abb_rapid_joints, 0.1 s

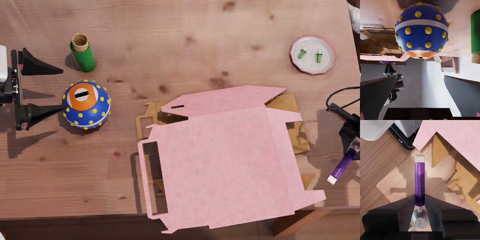R joints -7 95 67 -72 -4 35, 242 -315 100, -17 11 -98, 67 74 -3, 16. L joints 15 120 88 -74 67 107, 385 248 140, 15 -91 -38, 99 17 -3, 80. Camera -2 29 885, 39 -2 -92, -4 -100 0
T_ROB_R: MoveAbsJ [-7.2,94.8,67.2,-72.5,-3.9,35.2], vmax, fine, tool0;
T_ROB_R: g_MoveTo 15.9;
T_ROB_L: MoveAbsJ [15.4,119.8,87.9,-73.8,66.8,107.2], vmax, fine, tool0;
T_ROB_L: g_MoveTo 79.6;

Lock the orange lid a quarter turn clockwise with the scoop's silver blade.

T_ROB_R: MoveAbsJ [-9.1,96.0,64.8,-67.9,-5.7,33.2], vmax, fine, tool0;
T_ROB_R: g_MoveTo 0.0;
T_ROB_L: g_MoveTo 78.4;
